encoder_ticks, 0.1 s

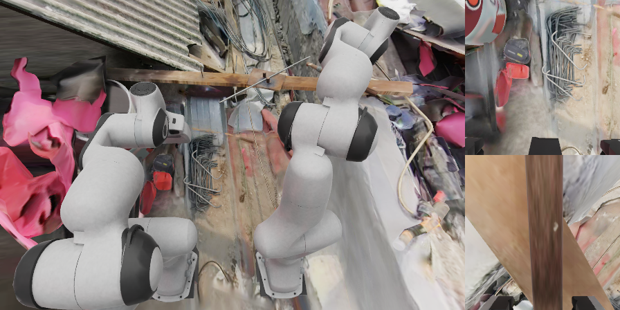R joints 11 17 -42 -95 21 111 141, 591 -476 493, 13 8 -99, -74 68 -5, 41. L joints 0 -37 1 -158 1 120 45, 334 214 418, 0 1 -100, 0 -100 -1, 78. Camera -192 -11 1216, 51 -2 -86, -3 -100 1
2173,2246,1566,971,2284,3310,3648,41,2049,1624,2056,253,2060,3415,2559,78

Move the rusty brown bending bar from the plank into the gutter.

2177,2235,1568,950,2285,3328,3635,42,2049,1624,2056,253,2060,3415,2559,78
